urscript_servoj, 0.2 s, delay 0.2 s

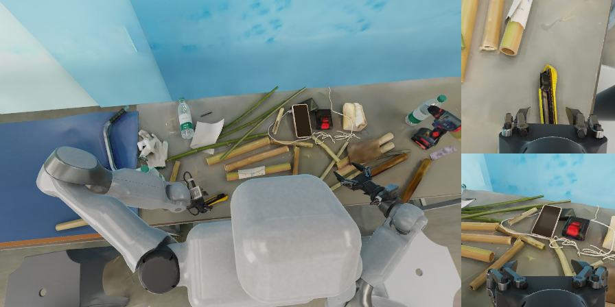R joints 84 -75 -86 115 5 -28 -78, 298 -452 142, 77 31 -56, 37 -93 -2, 89. L joints 134 46 -50 -131 -74 18 -17, 232 126 21, 10 -36 -93, -96 -28 0, 60. Camera 26 40 1198, 34 -2 -94, -9 -100 -1
servoj([1.4615, -1.3043, -1.4966, 2.0103, 0.0873, -0.4967, -1.3672]) # right
rq_move(0) # right
servoj([2.3307, 0.8116, -0.8691, -2.2888, -1.2957, 0.3163, -0.2928]) # left
rq_move(83) # left

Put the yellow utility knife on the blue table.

servoj([2.3955, 0.8417, -0.8991, -2.2534, -1.3051, 0.3041, -0.3193]) # left
rq_move(96) # left
